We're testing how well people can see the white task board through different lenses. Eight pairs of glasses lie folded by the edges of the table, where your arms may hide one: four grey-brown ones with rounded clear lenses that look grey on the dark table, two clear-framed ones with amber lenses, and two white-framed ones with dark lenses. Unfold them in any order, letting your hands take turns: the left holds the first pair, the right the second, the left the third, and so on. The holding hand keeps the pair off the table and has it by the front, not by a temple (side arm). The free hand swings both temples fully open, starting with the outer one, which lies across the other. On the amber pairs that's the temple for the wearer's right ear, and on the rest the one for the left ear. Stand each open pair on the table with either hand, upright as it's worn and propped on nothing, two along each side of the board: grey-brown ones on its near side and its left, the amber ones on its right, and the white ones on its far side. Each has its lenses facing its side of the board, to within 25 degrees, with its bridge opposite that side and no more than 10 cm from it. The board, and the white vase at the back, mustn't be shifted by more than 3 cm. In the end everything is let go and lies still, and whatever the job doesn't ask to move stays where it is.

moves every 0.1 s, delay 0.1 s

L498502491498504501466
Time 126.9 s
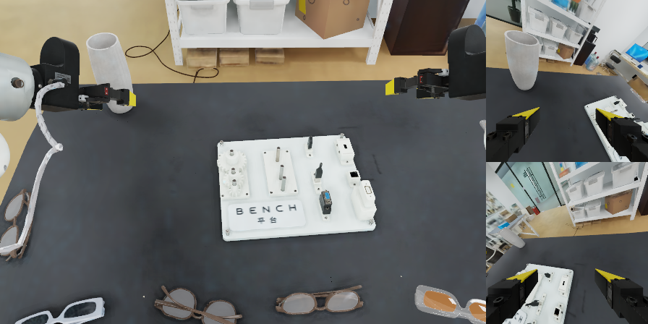C549 R577623404450566556587538533085e642528277 L441626402549567555587462469085e357544274

L496504481497508503466
L490505468495513505479
L488507458492517507500
L483506449491520508500
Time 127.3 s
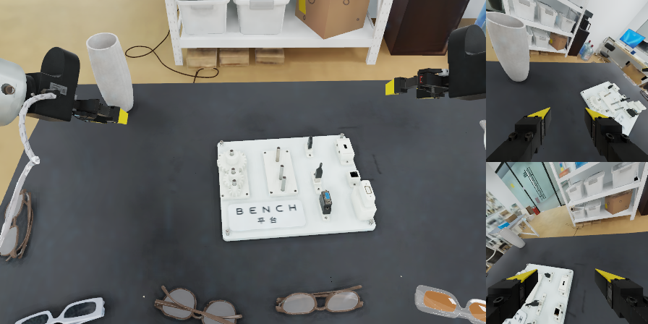C549 R577623404450566556587538533085e642528277 L441630391553574542583464457052e355542269

L480506444491523510500
L478507442490524510500
L478507444490524510500
L480506445491524510500
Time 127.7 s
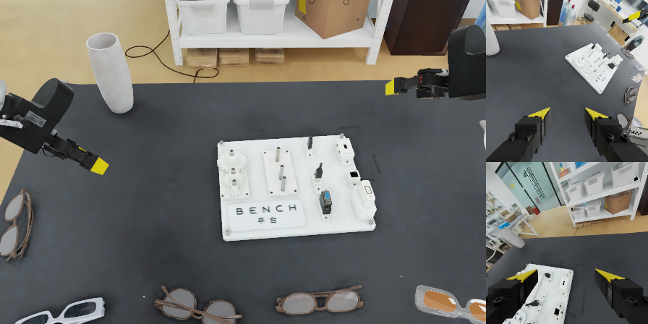C549 R577623404450566556587538533085e642528277 L435635366552585509567466435052e355536257

L482506445491524510500
L483507444490524510500
L484507444490525510500
L486509446491524509500
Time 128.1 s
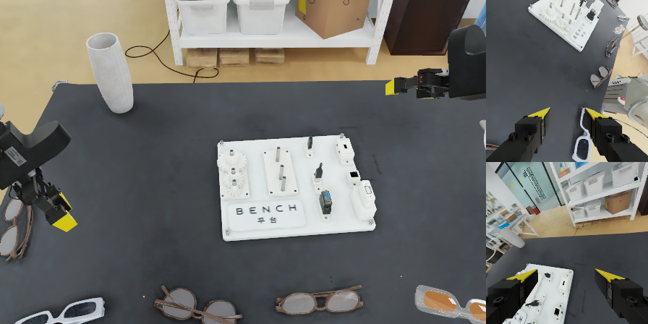C549 R577623404450566556587538533085e642528277 L428639341537590478545462419052e355532252

L488509448491523508500
L494516455493518506500
L500523464496512505500
L503524472497507503500
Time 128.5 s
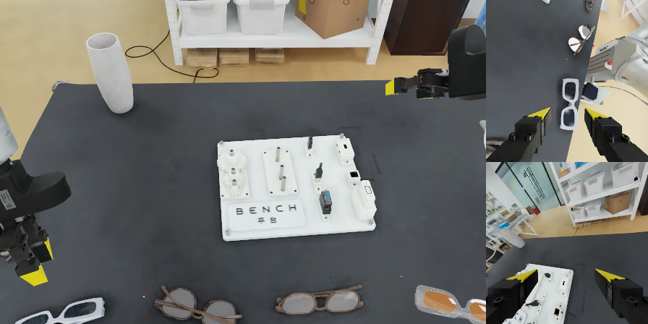C549 R577623404450566556587538533085e642528277 L423645322518590461526457413052e356531251

L505522480498504500500
L502513491
L500506494
L500502498
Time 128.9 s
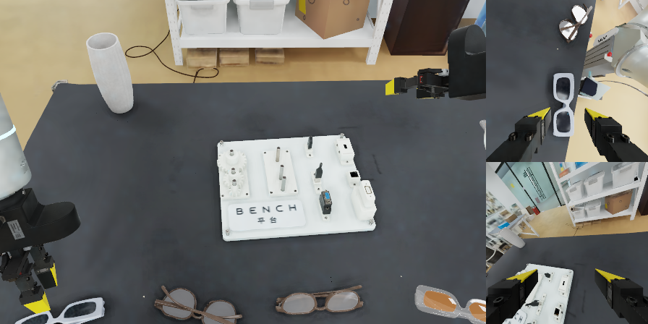C549 R577623404450566556587538533085e642528277 L424651315515590458522456413052e356532252

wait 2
L501511496501499501500
L502520493502498501500
L503523488
L502520488499499500500
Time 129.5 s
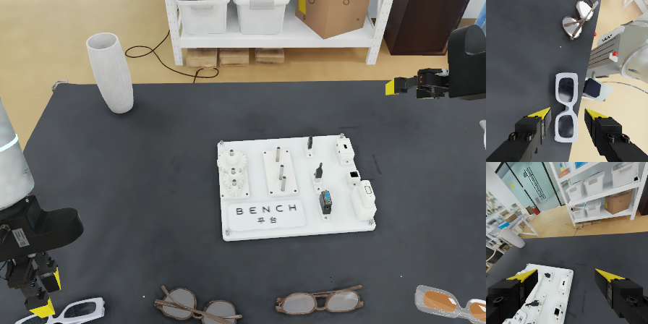C549 R577623404450566556587538533085e642528277 L424656315515591461523458412052e355533253

L502516491
L502514492
L502511493
L502510494
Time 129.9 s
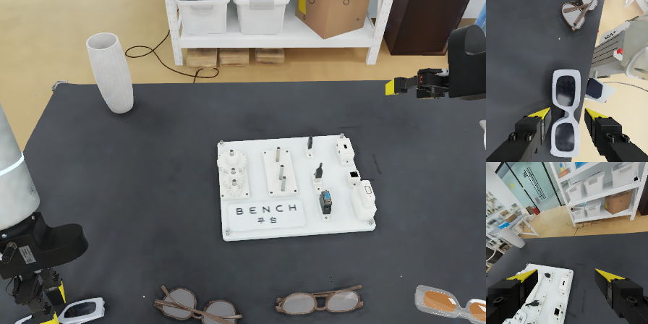C549 R577623404450566556587538533085e642528277 L425662312515591461524458412052e355534254

L501506496500500500460
L501503497500500500460
L500501499500500500462
L500500500500500500481
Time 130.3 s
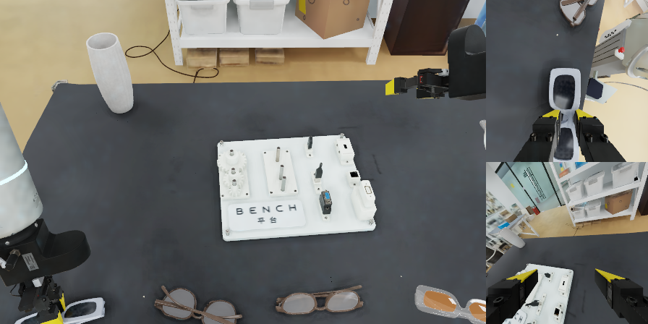C549 R577623404450566556587538533085e642528277 L426664311515591461524458412020e355535255

L500500500500500500481
L500500500500500500481
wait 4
R494496493498500500463 L500487500
R487493487495500500463 L500474500
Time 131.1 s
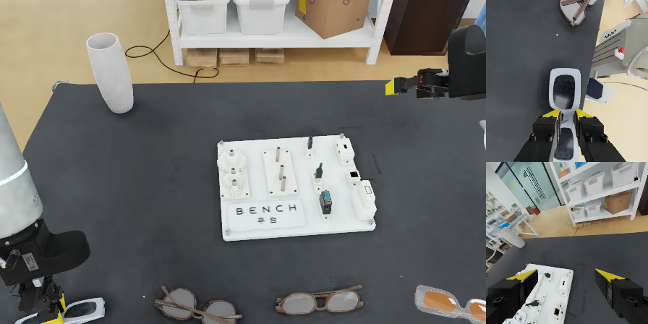C549 R577623404450566556587538532078e642527277 L425663310515590460524457413020e355534254

R476485476493499500476 L507461507500497499490
R470480470491499500494 L514456511500494498490
R464476464490498500500 L530460521499488496490
R461473462489498500500 L543466527497483494490
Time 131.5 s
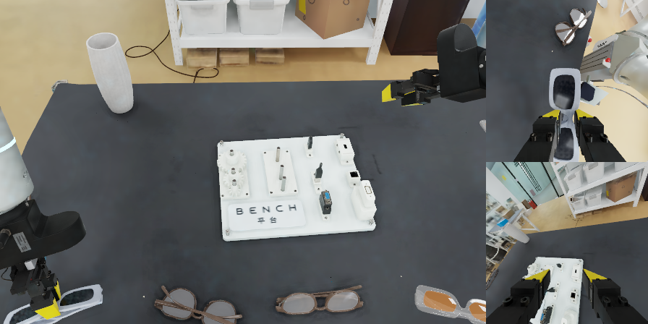C549 R568619394450573547587543526048e639522271 L430650312521589459530454416020e356531250

R460472460489499500500 L553472530495480492490
R460470461490498500500 L558475530493479491490
R460472460489498500500 L559476529493479491490
R460471461489499501500 L560476529493479491490
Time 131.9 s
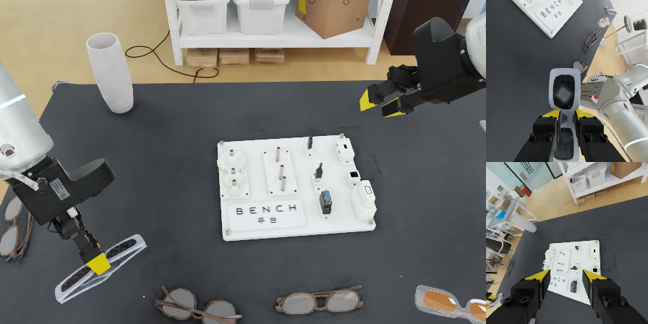C549 R554611378450580532587547518048e638516261 L450638324543582462549444434020e357533256

R458470461489498501500 L561475528493479491490
R458469462489498501500 L562476526493479491490
R458469463490498502500 L563476524493480491490
R457469463490498502500 L564476522493480490490
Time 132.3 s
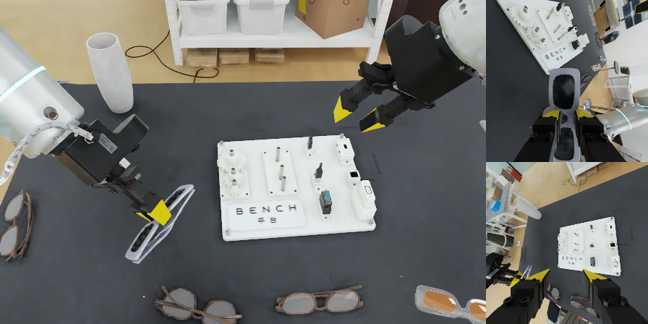C549 R537602360449585514586551508048e637514256 L476627340566571475561430463020e359536266

R457475463490499501500 L564476522493480490490
R456480466490499501500 L565476520493480491490
R460498474493498500500 L561478516493483492490
R465512484496498500500 L557480511494486492490
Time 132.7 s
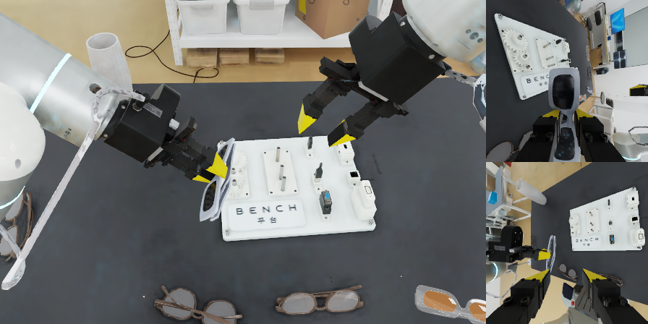C549 R523596348447585503585553501048e633512254 L495618352579561492560421488020e363539275

R476519490 L542486507496490494490
R485519495 L531490501497495496490
R493512499 L517494499
R498507499 L508497498
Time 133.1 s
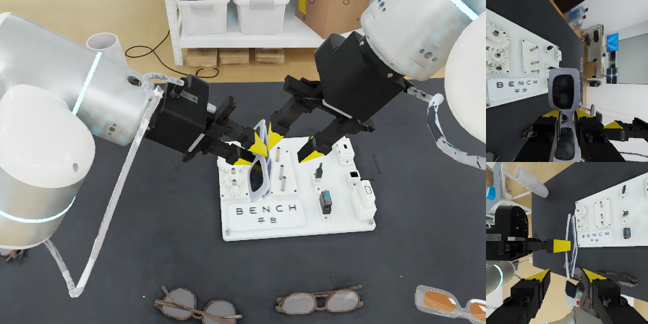C549 R514601345447585500585553501048e626510257 L509613356583555500555417501020e367542283

L503498499
L502498499
L502499499
hold
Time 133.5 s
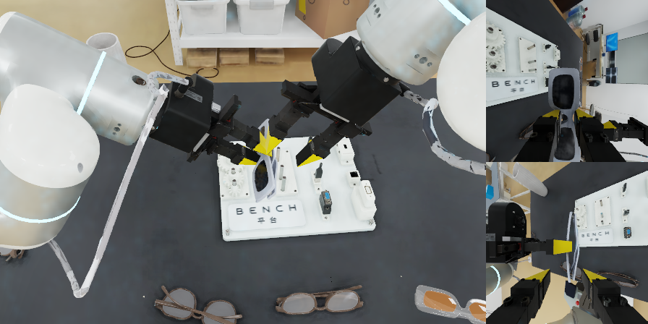C549 R514602345448585499585552501048e625510258 L510613356584555500555416501020e368542284

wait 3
R489508501498501500500
R479517502497502499500
R480521501498501499500
R484518500
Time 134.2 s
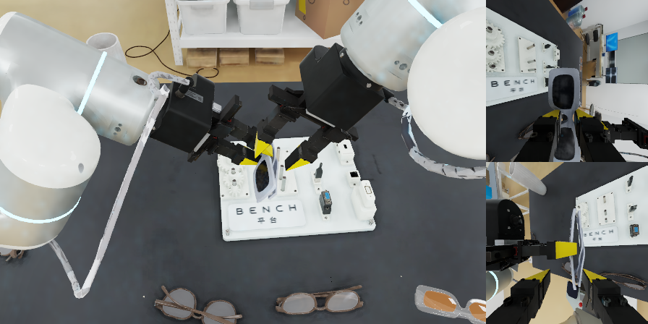C549 R509605346447585498585553498048e620509260 L510613355584555500555416501020e368542284

R490515499
R491513499
R501511496
R509511493
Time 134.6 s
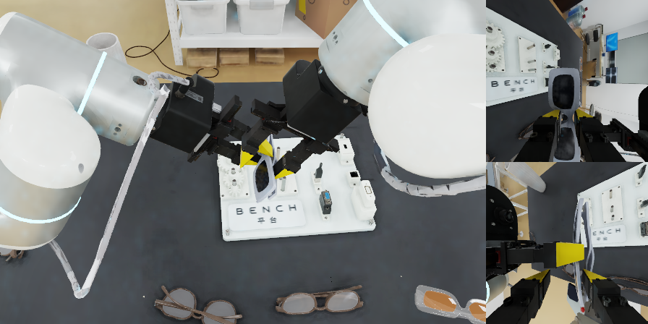C549 R505610346447585499585553498048e615509263 L510613355584555500555416501020e368542284

R513511488
R513509486
R512498490
R511490493
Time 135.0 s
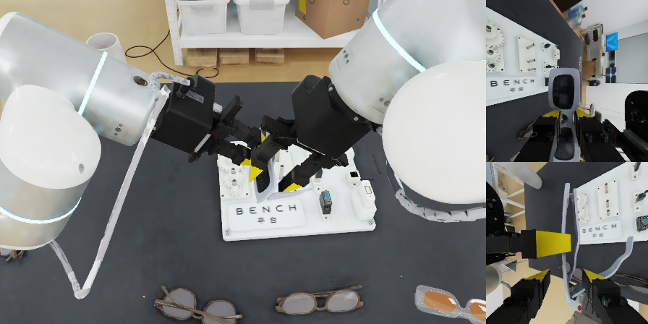C549 R509614342448585498585552498048e617509262 L510613355584555500555416501020e368542284

R501487511
R491488526
R489500522
R491511510
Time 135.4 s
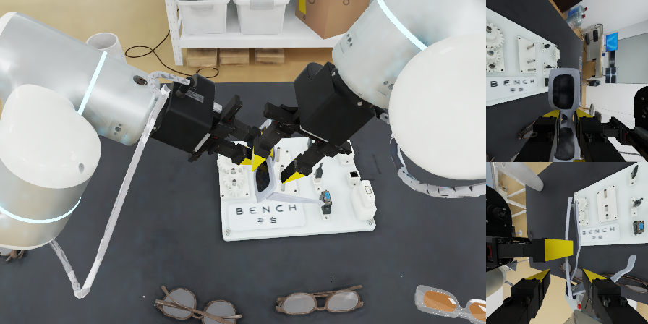C549 R508610347447585498585553498048e618509262 L510613355584555500555416501020e368542284

R503516487
R513514473
R513508473
R509504480
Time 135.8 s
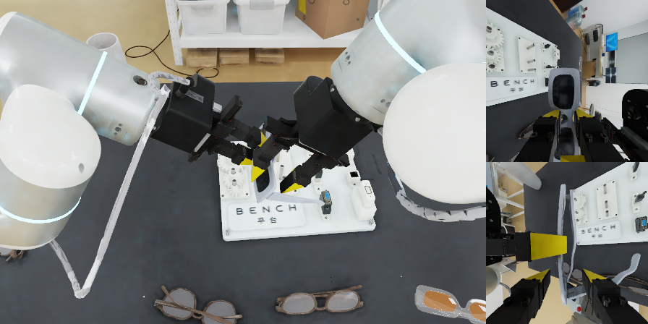C549 R510615342447585498585553498048e618510262 L510613355584555500555416501020e368542284

R509492493
R512482500
R513473516 L499500502
R511469529 L499500502
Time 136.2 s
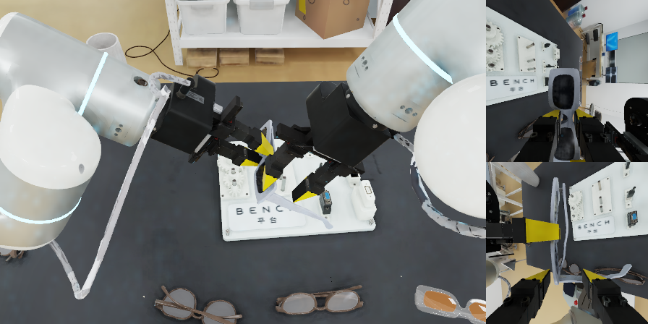C549 R514612339448586497586552498048e622510260 L510613355584555499555416501020e368542284

R505474553
R500482569
R496491563
R494494549
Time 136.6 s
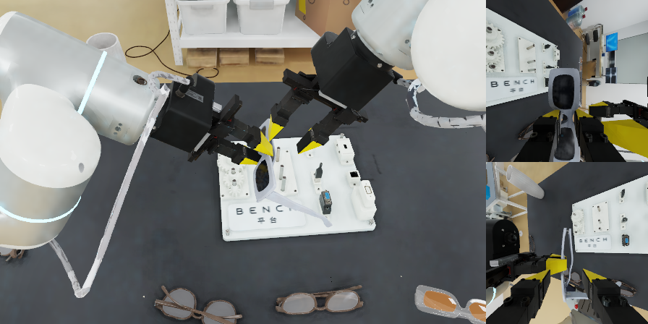C549 R515604357448585497585552499048e620511264 L510613356584555500555416501020e368542284

R495497525
R497498511
R499499502
hold
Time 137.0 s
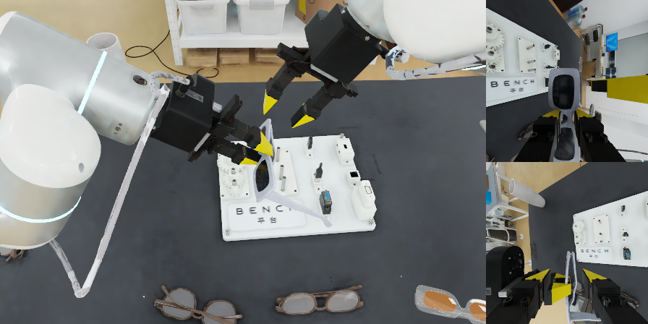C549 R514603366448585498585552498048e615512270 L510613356584555500555416501020e368542284

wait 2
R490505498501501500500
R480510496502502501500
R479516492
R484518493
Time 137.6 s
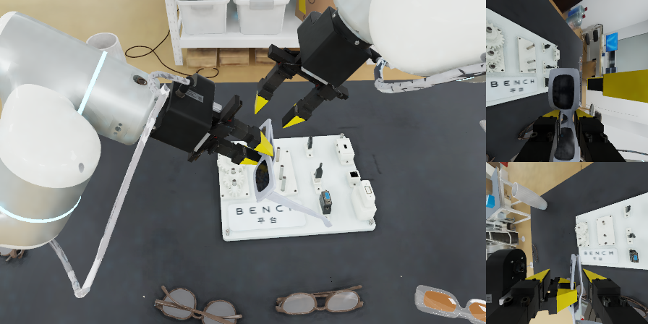C549 R510605366446584501584554497048e612512271 L510613356584555500555416501020e368542284

R489516498
R491514499
R501512502
R509510504
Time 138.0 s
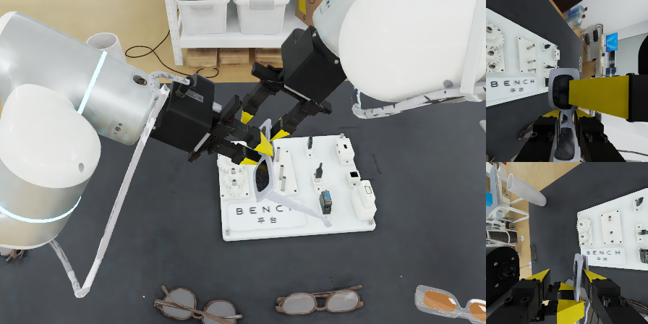C549 R506610365447585501585553498048e608513273 L510613356584555500555416501020e368542284

R513510509
R514509512 L501498499
R513501510 L501498500
R512493507
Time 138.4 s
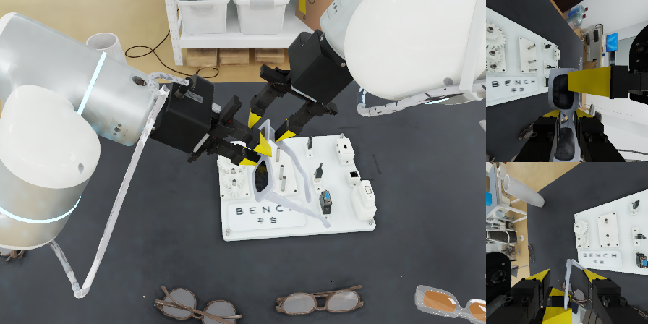C549 R509613368447585500585553498048e609514274 L510613356584555500555416501020e368542284

R502488492
R492487479
R489499480
R491511491
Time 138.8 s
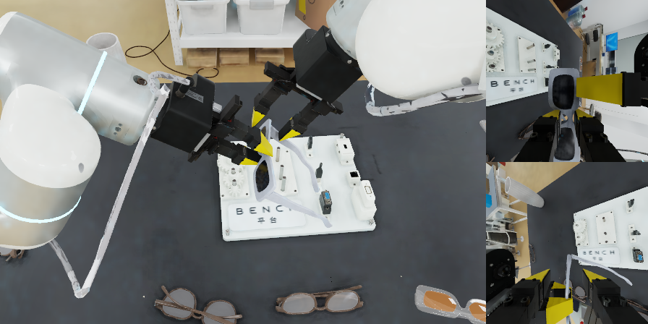C549 R509610365446584501584553497048e611513273 L510613355584555500555416501020e368542284

R504516511
R514516524
R514509526
R510505521
